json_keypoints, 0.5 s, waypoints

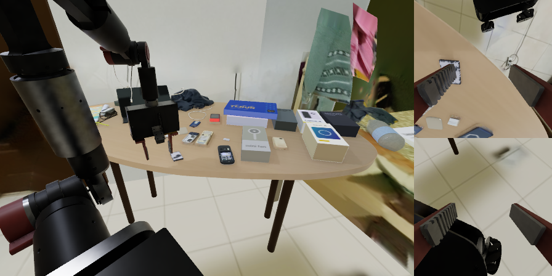R 353 -216 -391, 54 25 -81, 40 -92 -2, 70. L 299 509 52, -1 -1 -100, -97 24 0, 70. Base. Head 47 28. Camera 80 39 364, 60 65 -47, 74 -68 0
{"right": {"points": [288.6, -245.8, -294.2, 335.1, -174.8, -390.2, 370.9, -257.3, -391.8]}, "left": {"points": [300.1, 510.5, 171.6, 255.6, 520.1, 51.8, 343.0, 498.4, 51.4]}, "base": [0.0, 0.0, 0.000], "head": [0.824, 0.487]}

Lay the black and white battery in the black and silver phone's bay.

{"right": {"points": [288.5, -245.9, -294.4, 335.1, -174.8, -390.3, 371.0, -257.3, -391.8]}, "left": {"points": [300.1, 510.6, 171.5, 255.8, 520.3, 51.7, 343.1, 498.6, 51.4]}, "base": [24.1, 7.7, -0.042], "head": [0.822, 0.487]}
